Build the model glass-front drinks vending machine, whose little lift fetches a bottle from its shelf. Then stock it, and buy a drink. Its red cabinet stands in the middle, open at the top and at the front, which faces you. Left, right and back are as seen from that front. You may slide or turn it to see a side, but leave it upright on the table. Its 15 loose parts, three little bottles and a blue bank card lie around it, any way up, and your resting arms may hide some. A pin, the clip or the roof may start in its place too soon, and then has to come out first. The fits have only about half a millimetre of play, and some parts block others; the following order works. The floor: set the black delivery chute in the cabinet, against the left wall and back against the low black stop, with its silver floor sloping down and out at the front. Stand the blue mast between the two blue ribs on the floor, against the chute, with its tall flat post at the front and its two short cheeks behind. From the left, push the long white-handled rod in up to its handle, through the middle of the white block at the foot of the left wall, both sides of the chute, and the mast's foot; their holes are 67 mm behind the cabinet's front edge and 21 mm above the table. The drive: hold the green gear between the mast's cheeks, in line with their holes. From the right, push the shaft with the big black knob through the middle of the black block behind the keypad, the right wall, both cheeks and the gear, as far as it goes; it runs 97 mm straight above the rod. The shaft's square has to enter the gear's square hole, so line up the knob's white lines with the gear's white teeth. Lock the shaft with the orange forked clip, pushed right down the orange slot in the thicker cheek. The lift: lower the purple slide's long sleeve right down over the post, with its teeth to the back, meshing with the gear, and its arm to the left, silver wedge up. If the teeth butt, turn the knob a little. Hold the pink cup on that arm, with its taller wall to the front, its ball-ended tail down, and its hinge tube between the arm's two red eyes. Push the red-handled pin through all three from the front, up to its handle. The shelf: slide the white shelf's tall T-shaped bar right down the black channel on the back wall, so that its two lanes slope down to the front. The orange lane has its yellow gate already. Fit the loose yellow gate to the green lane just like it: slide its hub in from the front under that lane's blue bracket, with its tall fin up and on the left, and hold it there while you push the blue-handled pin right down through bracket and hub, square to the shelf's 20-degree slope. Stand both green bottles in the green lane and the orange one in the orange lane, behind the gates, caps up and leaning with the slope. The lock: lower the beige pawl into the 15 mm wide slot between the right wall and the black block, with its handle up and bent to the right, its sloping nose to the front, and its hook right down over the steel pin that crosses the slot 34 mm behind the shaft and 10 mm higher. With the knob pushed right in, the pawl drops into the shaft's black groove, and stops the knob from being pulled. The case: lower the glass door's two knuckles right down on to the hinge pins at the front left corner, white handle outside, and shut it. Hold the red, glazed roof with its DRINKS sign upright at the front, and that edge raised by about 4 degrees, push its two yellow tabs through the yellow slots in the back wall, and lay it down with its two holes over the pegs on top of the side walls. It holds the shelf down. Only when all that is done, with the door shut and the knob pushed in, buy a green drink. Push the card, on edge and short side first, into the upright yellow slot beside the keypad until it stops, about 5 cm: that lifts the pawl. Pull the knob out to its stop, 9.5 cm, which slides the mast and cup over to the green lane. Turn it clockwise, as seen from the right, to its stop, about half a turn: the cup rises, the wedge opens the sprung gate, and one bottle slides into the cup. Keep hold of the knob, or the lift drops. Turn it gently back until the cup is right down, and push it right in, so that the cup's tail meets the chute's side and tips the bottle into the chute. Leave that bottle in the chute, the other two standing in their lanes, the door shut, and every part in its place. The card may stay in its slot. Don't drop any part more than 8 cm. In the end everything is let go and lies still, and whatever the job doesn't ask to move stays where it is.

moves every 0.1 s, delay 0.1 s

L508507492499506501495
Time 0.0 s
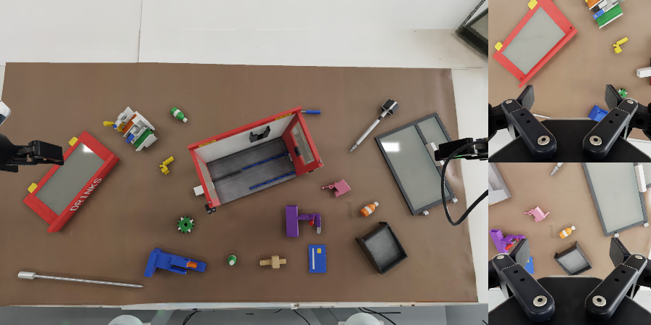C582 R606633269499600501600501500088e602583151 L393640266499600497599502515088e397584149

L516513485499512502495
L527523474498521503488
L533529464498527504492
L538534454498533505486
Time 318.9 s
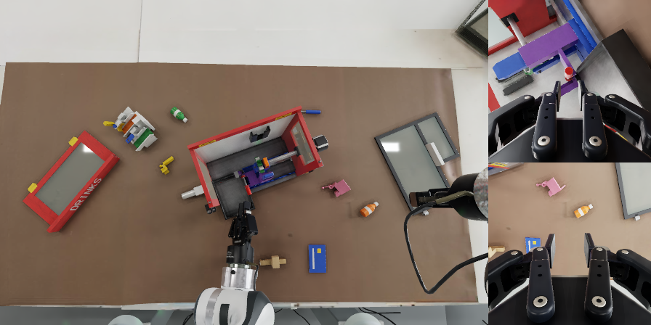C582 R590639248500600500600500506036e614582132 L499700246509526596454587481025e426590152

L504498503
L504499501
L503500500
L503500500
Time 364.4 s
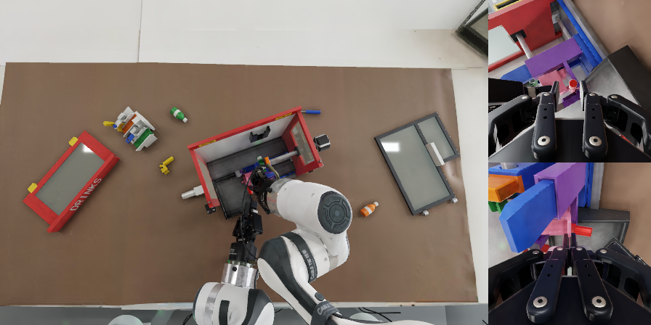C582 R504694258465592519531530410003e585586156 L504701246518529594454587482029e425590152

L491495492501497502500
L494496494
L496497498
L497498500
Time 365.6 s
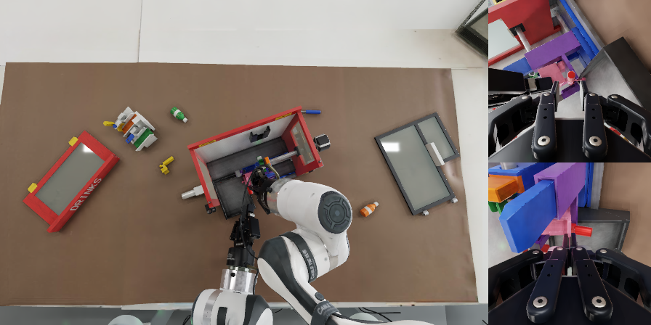C582 R505694258465592519531530410003e585586156 L501699244515528595453587482029e424589151

hold
hold
R500500500500500499524
R500500500500500499523
R500500500500500499523
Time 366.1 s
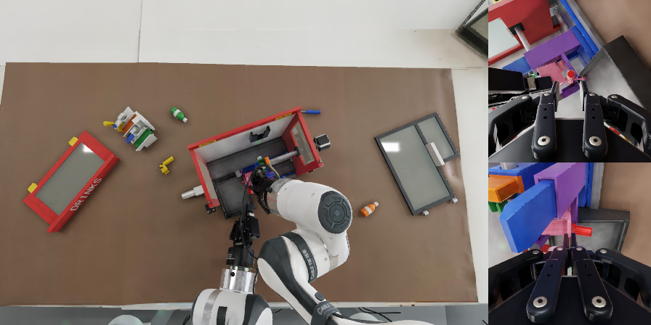C582 R505694258465592519531530410015e585586156 L501699244515528595453586482029e424589151

R500500500500500499511
hold
hold
hold
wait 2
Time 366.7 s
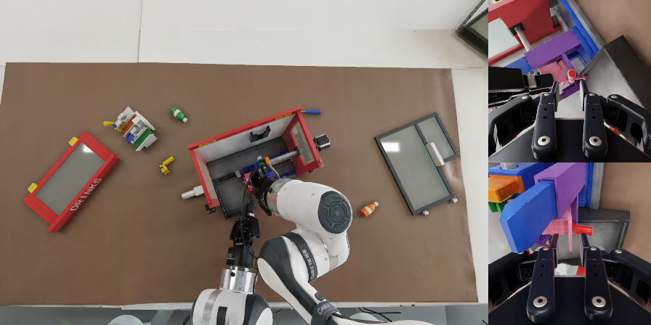C582 R505694258465592519531530410026e585586156 L501699244515528595453586482029e424589151

hold
hold
hold
hold
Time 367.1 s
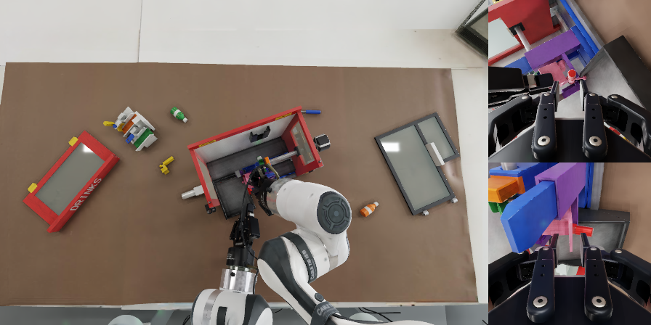C582 R505694258465592519531530410026e585586156 L501699244515528595453586482029e424589151

R502493498
R505486496
R508479494
R511474491
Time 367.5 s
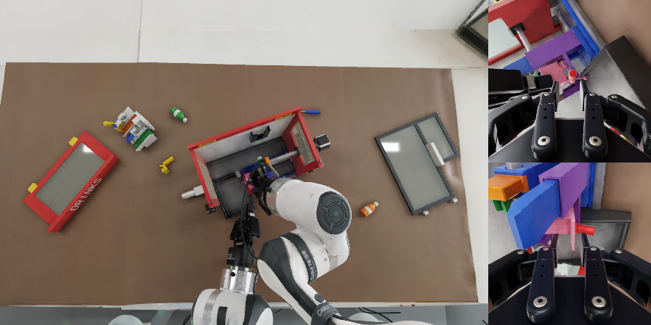C582 R504693258466592520531531410026e586586155 L501699244515528595453586482029e424589151

R514471490
R517470490
R516478491
R513487492
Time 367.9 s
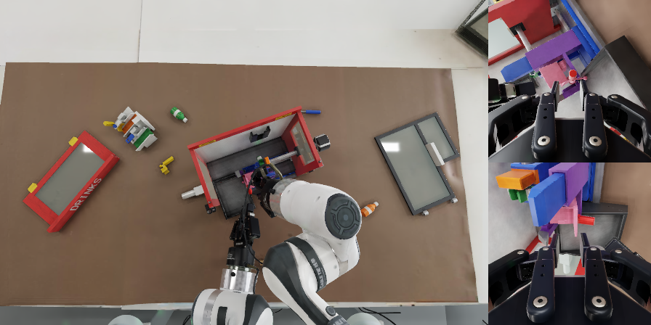C582 R506685257465592520531531410026e589585152 L501699244515528595453586482029e424589151

R510495493
R509501494
R509502494
R508501495
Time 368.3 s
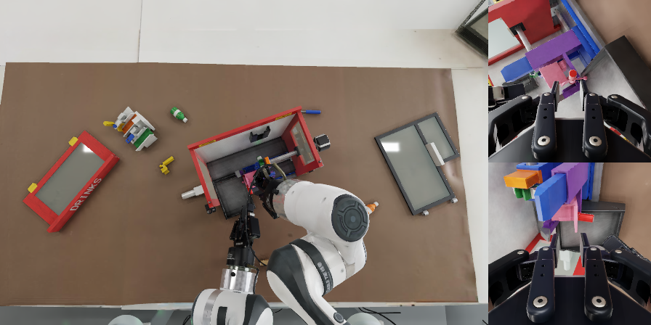C582 R507683257465592520531531410026e590584150 L501699244515528595453586482029e424589151

R507500495
R507500495
R507500495
R507500495
R507500495
R507500495
R506499496
R505498496
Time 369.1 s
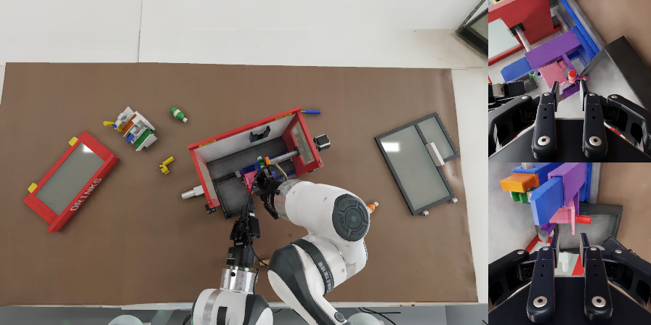C582 R508684256466592519531530410026e590584150 L501699244515528595453586482029e424589151

R503498497
R501499498
hold
hold
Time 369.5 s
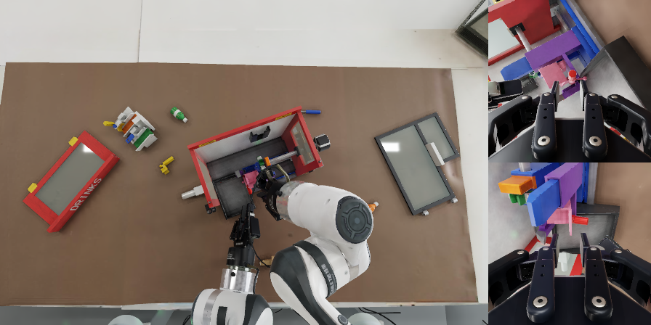C582 R509683255466592519531530410026e591584149 L501699244515528595453586482029e424589151

hold
R506487499500496499500 L497497488498499498500
R512475499501494498500 L493493476496498496500
R521456499501490498500 L489485459495497494500
R526442500501488497500 L483477444494497493500
R535432499501483496505 L468469436491495489500
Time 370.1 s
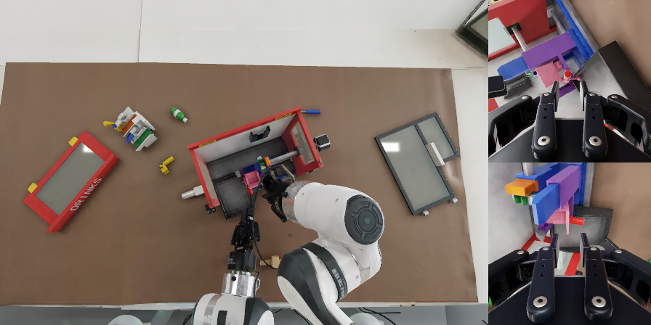C582 R513677254467593517536529411026e594583146 L501700239512533594457587475029e421588148

R542429499502480495505 L453463435487492484500
R551436499502474493506 L434464462482488479500
R558444499502471492500 L420466489479486476500
R565456499502467490500 L414475518478485475500
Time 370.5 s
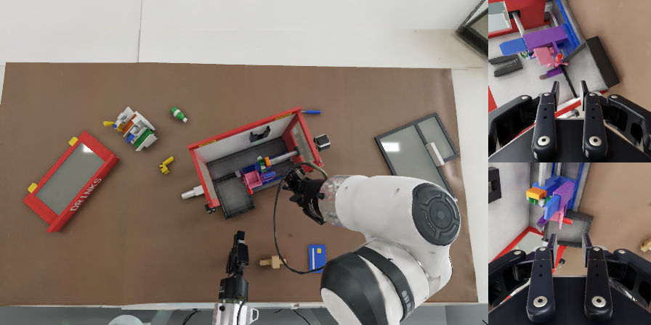C582 R528657252471595511555526421032e601582139 L493693224509545589474587458029e405584139

R568465500502465490500 L413484536478484476500
R571474499502464489505 L420492545480485478500
R572479499502463489505 L429498548481485480500
R573483499502462489507 L437503550482486481500
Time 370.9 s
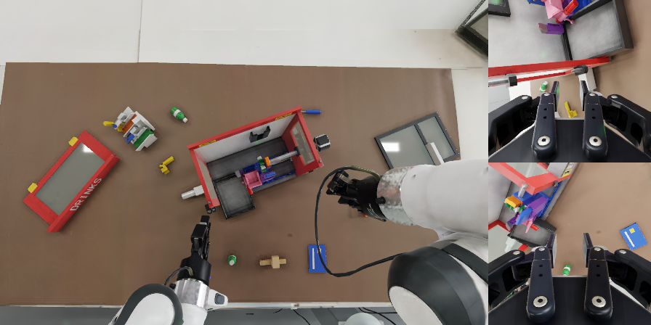C582 R552647250480598504581519445035e606582135 L470687237510563577504577437029e383584133

R573485498502461489500 L444504554483487483500
R569485498501463489500 L448504559484488484500
R564485498501465490500 L450508564484488485500
R553484499501470492500 L454512564484489487505
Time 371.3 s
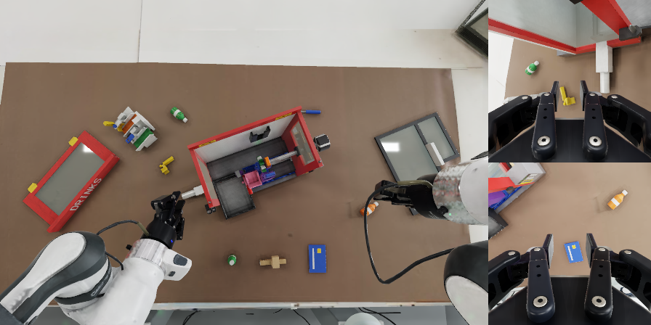C582 R577643248493600499597507478040e609582133 L452685253515574566528560425029e379585135

R531488501501480496500 L468514548489493492505
R525488502501482496500 L474514544489494493505
R513491503501487498500 L488513529492496495500
R506493504501491499500 L482511535490495493500
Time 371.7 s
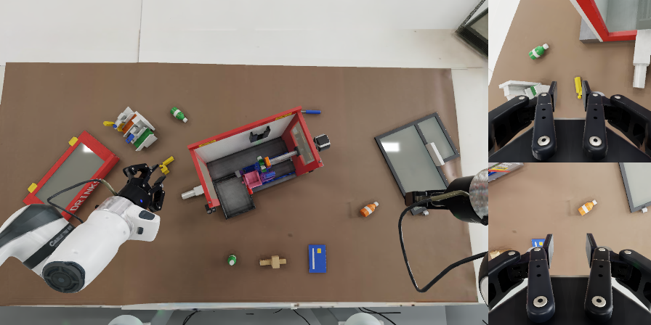C582 R590640247499600499600501499040e611582131 L439686269519580557542546422035e380585143

R500495505500494500500 L486510526492496495500
R497496505500496500500 L477509534489494493500
R497497505500496500500 L484509523491495496500
R496497506500496500500 L477508533487494493500
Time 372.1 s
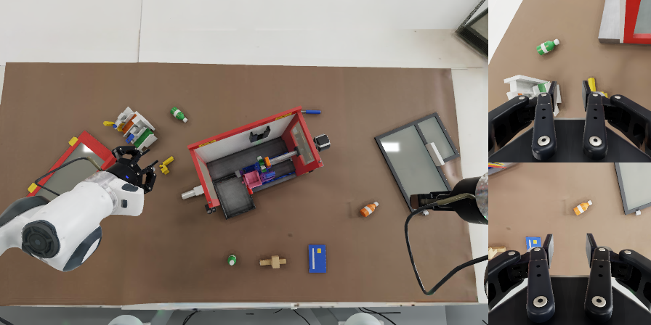C582 R591640246500600499600500502040e612582130 L431687282524582552552535422035e378588153

R496497506500496501500 L472507541484493489500
R496497506500497501500 L466507546482493487500
R496497506500497501500 L467506546481493484500
R496497506500497501500 L476507537482495482500
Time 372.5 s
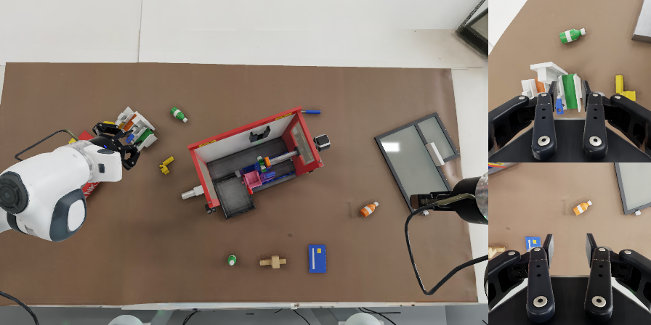C582 R592640246500600499600500503040e612582130 L417687296524586545563522426035e375591161

R496497506500497501500 L483508530484497482500
R496497506500497501500 L495509518488500485500
R496497506500497501500 L505508508492501489500
R496497506 L512507501495502492500
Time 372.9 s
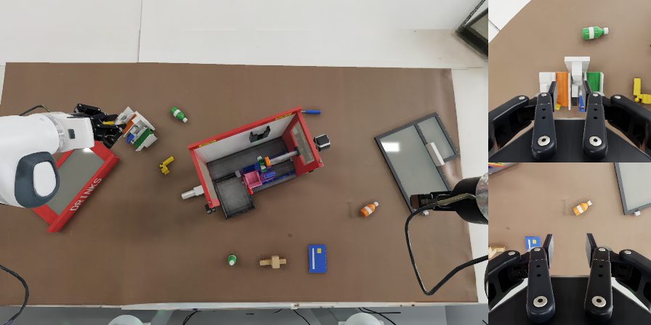C582 R592639246500600499600500503040e612582130 L409687304531587538569507428035e368597169

R496498505 L514505497496503495500
R496500504 L513504495496503497500
R496501504 L512503495497503498500
R496501504 L510503495497502498500
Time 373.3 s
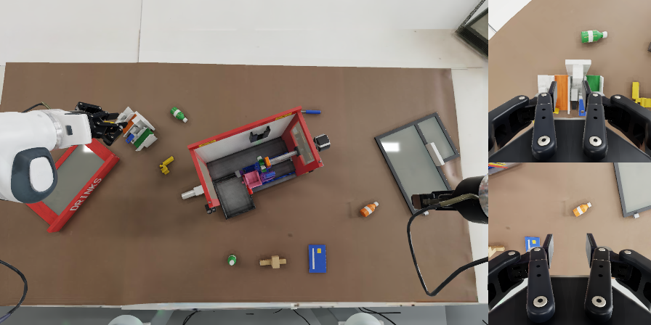C582 R592638247500600500600500505040e612582130 L410688305534586537569504427035e365599170

R496501504 L509504495497502498500
R496501504 L509504495497502498500
R496501503 L509504495497502498500
R496501503 L509504495497502498500
R496501503 L509504495497502498500
R496501503 L508503496497502498500
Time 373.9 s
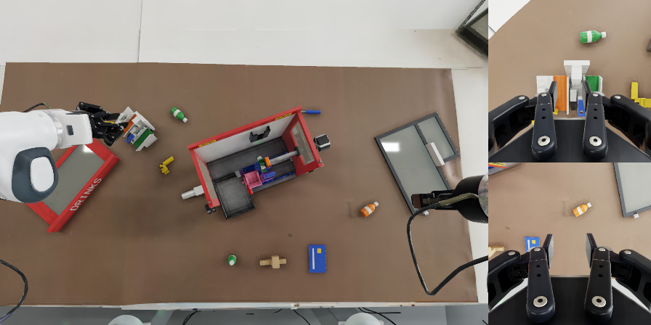C582 R592639247500600500600500505040e611582130 L411688305535586536568503427035e365599171

R496501502 L506502498498501498500
R496501502 L504501500
R496501501 L503500500
R497500500 L502500500
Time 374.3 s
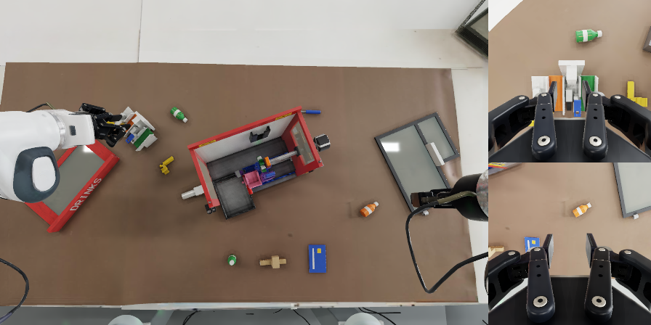C582 R591639248501600500600499505040e611582131 L412689304535587535568502426035e365599171

R497500500 L502500500
R497500500 L502500500
R497500500 L502500500
R497500500 L502500500
R497500500 L502499500
R498500500 L502499500
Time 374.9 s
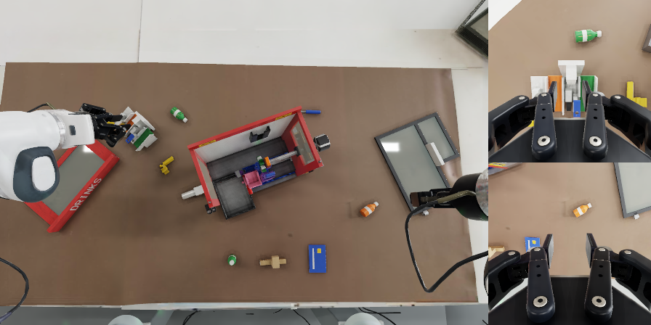C582 R591639248500600499600500505040e611582131 L412689304536587534568501426035e364600171

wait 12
L500502501
L501505501
L502506502
L503509503
L505511503
L505512504
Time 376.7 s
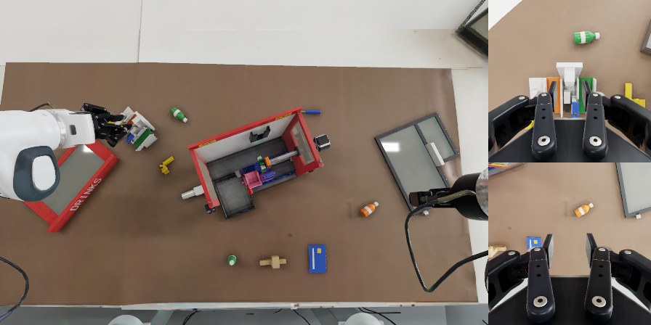C582 R591639248499600499600501505040e611582132 L413690304537587534567500426035e364600172

L505512505
L505512507
L504511508
L504511509
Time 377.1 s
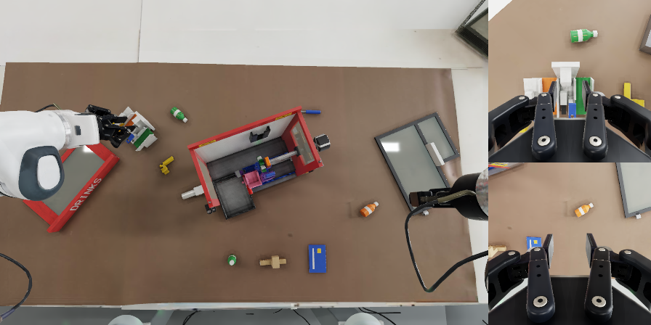C582 R591639248499600499600501505040e611582132 L415692303537587532567499425035e364601173

L503510511
L502509511
L502509511
L503510511
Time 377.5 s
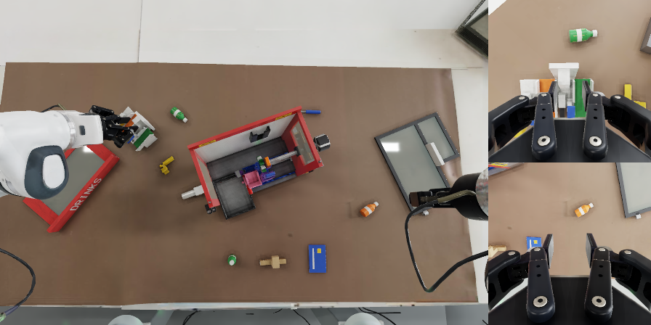C582 R591639248499600499600501505040e611582132 L416694304538587532567498426035e364602174

L503509511
L503510511
L503510512
L502509512
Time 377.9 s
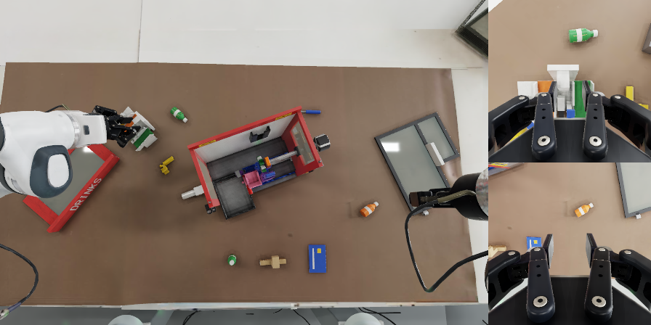C582 R591639248499600499600501505040e611582132 L417697305538587532567498426035e364603176

L501506511
L500504510
L499502509
L498502509
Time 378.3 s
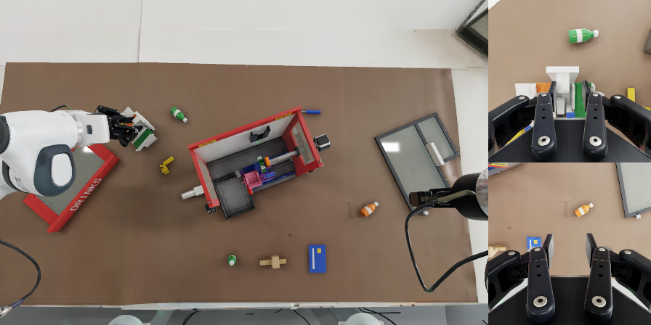C582 R591639248499600499600501505040e611582132 L418698305538587531567498425035e364604177

L499502509
L499502509
L499502509
L499502509
L499502508
L500502507
L500502504
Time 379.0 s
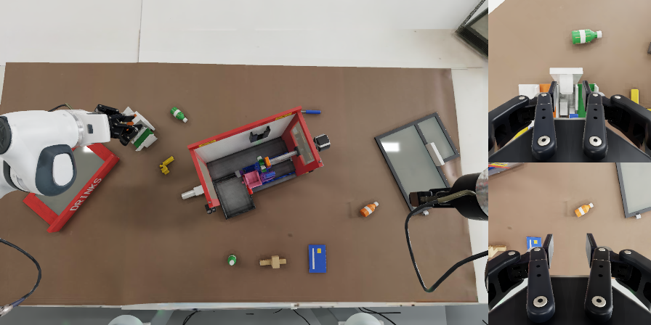C582 R591639248499600499600501505040e611582132 L417698307537587533567500426035e364604178

L499501503
L499500503
L499500503
L499500503
L499500503
L499500503
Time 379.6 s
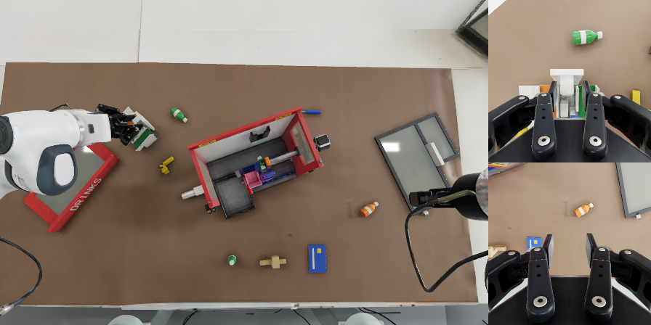C582 R591639248499600499600501505040e611582132 L417699307537587533567500426035e364604178

L500500502
hold
hold
hold
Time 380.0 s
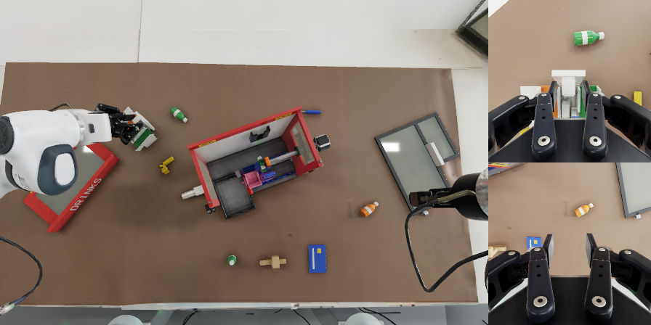C582 R591639248499600499600501505040e611582132 L417699307537587534567500426035e364604178

hold
L499500500500501500465
L499500500499501500465
L499500500499501500467
L500500499499501500483
